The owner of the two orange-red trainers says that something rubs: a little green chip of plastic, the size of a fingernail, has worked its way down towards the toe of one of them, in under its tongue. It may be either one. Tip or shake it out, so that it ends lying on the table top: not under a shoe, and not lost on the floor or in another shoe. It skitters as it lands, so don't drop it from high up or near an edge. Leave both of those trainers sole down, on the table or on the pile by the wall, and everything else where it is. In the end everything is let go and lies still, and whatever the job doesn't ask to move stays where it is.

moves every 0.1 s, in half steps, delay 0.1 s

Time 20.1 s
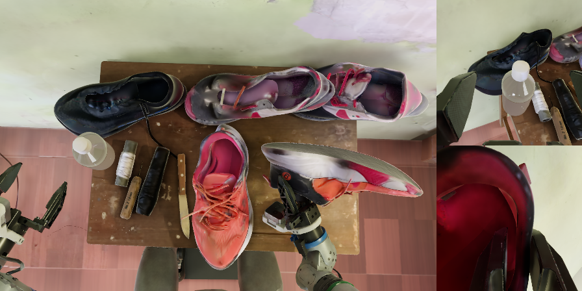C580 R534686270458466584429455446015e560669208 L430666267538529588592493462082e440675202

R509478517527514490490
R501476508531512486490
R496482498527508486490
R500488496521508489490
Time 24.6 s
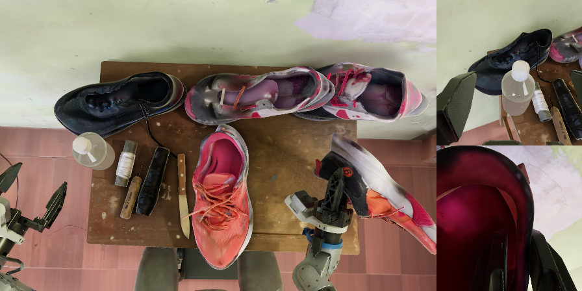C580 R560677271516462591432429482015e558670198 L430666267538529588592493462082e440675202

R532496502491510521490
R538494501490512523490
R540494501490512525490
R540494503488512527490
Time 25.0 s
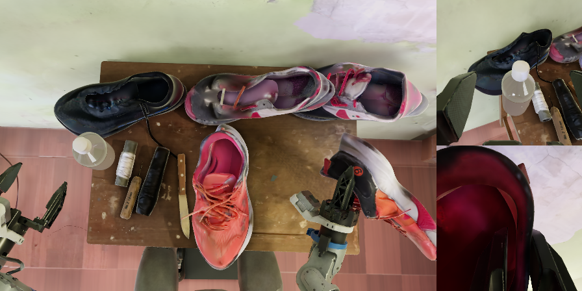C580 R565677272526471592441420491015e560668196 L430666267538529588592493462082e440675202

R536494504490512525490
R534494502488514527490
R536496502486514529490
R530494500489512521490
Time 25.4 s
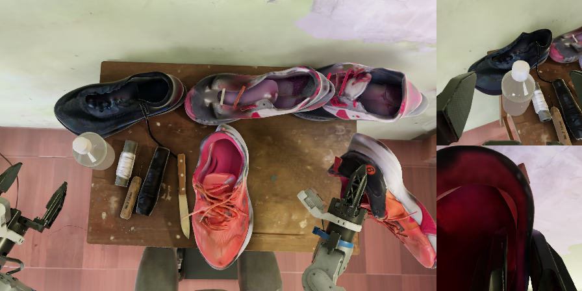C580 R570678272536485592456410503015e563665195 L430666267538529588592493462082e440675202

R532494502490512523490
R534496502488514529490
R536496502484518535490
R532498504484518537490
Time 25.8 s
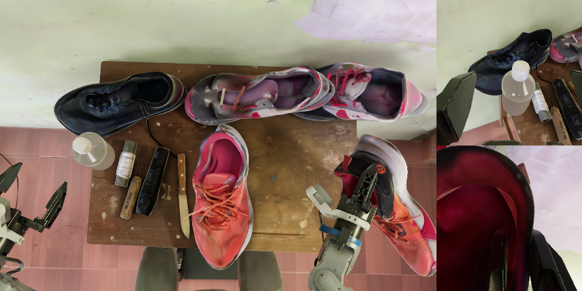C580 R575679272544502590473405515015e566662195 L430666267538529588592493462082e440675202

R532498504482518535490
R528498504484516535490
R524500504484516535490
R522502505484516537490
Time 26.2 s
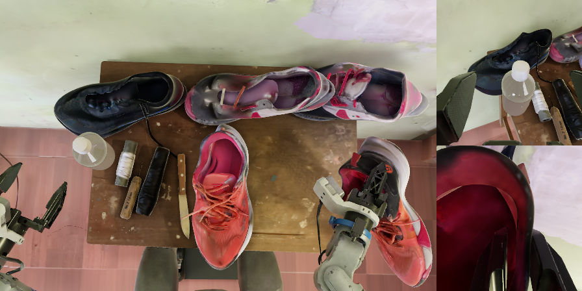C580 R579681273550524583497404529015e568660197 L430666267538529588592493462082e440675202

R520500505484516537490
R516502503484516537490
R512502505484514537490
R510504505485514539490
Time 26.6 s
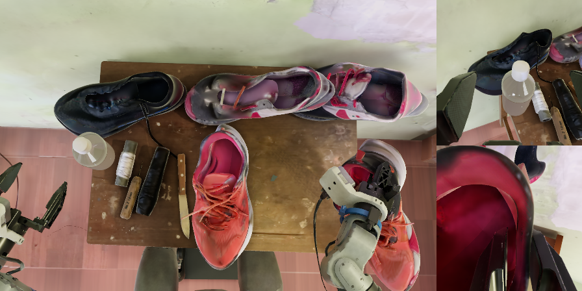C580 R580684273548546575523411540015e570659201 L430666267538529588592493462082e440675202

R507504508487514539490
R505506508489514541490
R503508510491514541490
R503510510493516541490
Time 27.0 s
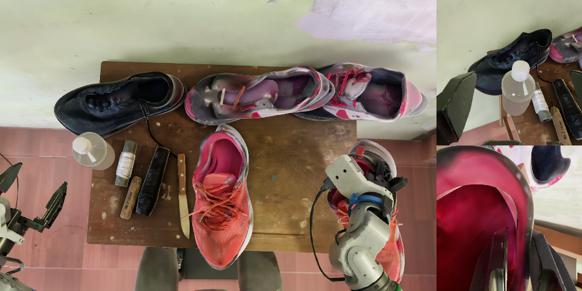C580 R580686274540564566547424545015e571658205 L430666267538529588592493462082e440675202

R497512514495516542490
R497514514495516542490
R495516514495514542490
R495514514497514542490
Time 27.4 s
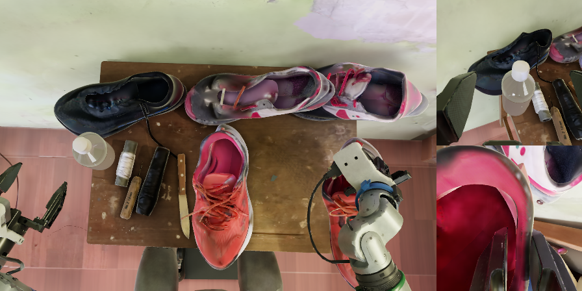C580 R578690276527576559568441543015e570660209 L430666267538529588592493462082e440675202

R497508512498510530490
R497504514502508526490
R495506514502508526490
R493508515502508528490
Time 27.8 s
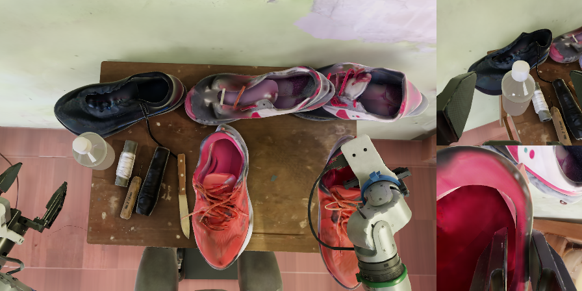C580 R576693278516581556581457539014e569661212 L430666267538529588592493462082e440675202

R497502512503504518490
R497502510503504516490
R495502512503504518490
R493502513503504520490
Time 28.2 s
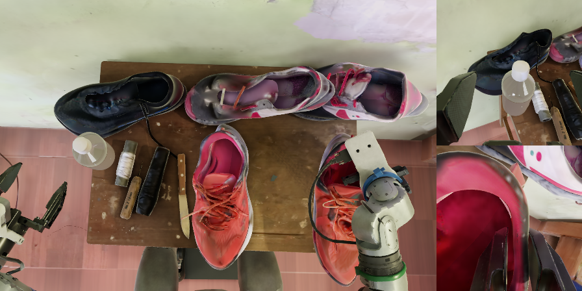C580 R575695279509583555587467536014e567663214 L430666267538529588592493462082e440675202

R495502512505504518490
R495500512505504516490
R495500512505504514490
R497498512505504512490
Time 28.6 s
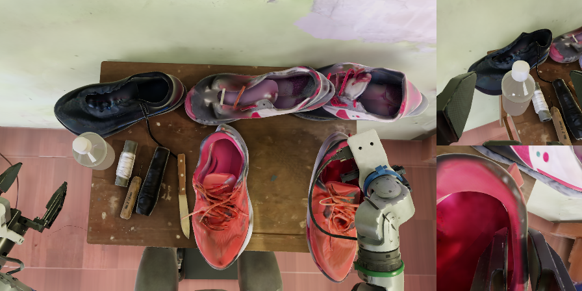C580 R574697280503583555591475533014e566664215 L430666267538529588592493462082e440675202

R495498510505502512490
R495498510505502512490
R495498512505502514490
R495498512505502514490
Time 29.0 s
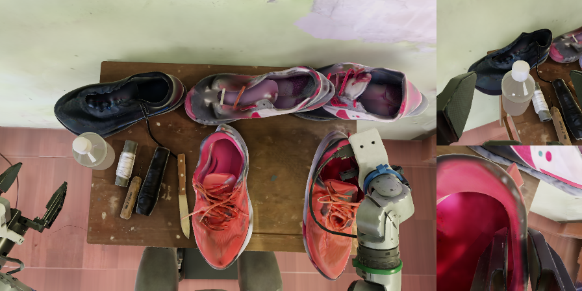C580 R573699280500583555593480531014e565665215 L430666267538529588592493462082e440675202

R493498513505502514490
R493498511505502512490
R493498513505502512490
R493498513505502512490
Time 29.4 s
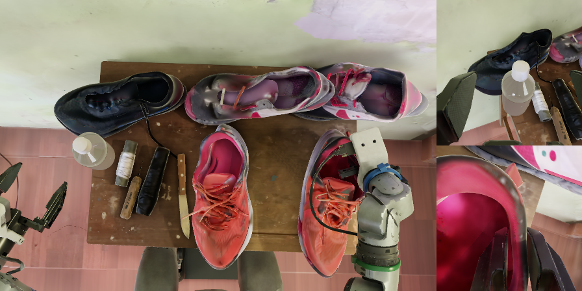C580 R572700281496583555595485528014e564666216 L430666267538529588592493462082e440675202

R495496510505500510490
R497492508505500508490
R499490508506498504490
R497490508506498504490
